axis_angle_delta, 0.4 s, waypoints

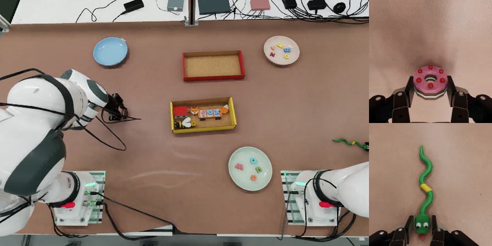R 174 -838 19, 13 44 -89, 96 -29 0, 32. L 359 354 31, 0 -28 -96, 100 -1 0, 47. Camera -12 26 938, 33 2 -94, -1 -100 -2

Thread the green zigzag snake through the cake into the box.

right position: 0.0 0.1 -0.2; rotation: 0.00 -0.92 -0.38 0.6; gripper: 3.2
left position: 0.0 0.0 0.0; rotation: 0.83 -0.01 -0.55 0.8; gripper: 0.8
